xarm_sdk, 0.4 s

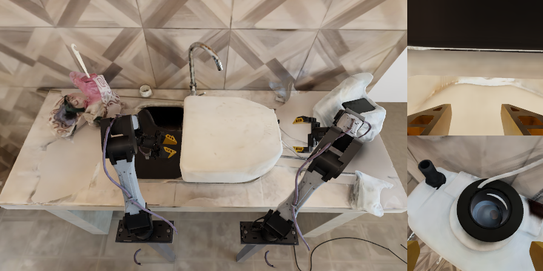R 376 -374 111, 36 69 -63, -88 1 -48, 93. L 340 148 56, -3 -93 -37, 100 -1 -4, 41. Camera -184 8 979, 54 1 -84, 1 -100 0
right.set_servo_cartesian([375.8, -373.6, 110.7, -142.8, 37.3, -66.3])
right.set_gripper_position(844)
left.set_servo_cartesian([339.8, 147.9, 56.3, -174.3, 68.2, 94.4])
left.set_gripper_position(374)

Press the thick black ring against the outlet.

right.set_servo_cartesian([378.2, -364.9, 92.1, -142.5, 37.0, -66.0])
right.set_gripper_position(754)
left.set_servo_cartesian([339.1, 147.8, 56.0, -173.9, 68.2, 94.8])
left.set_gripper_position(382)
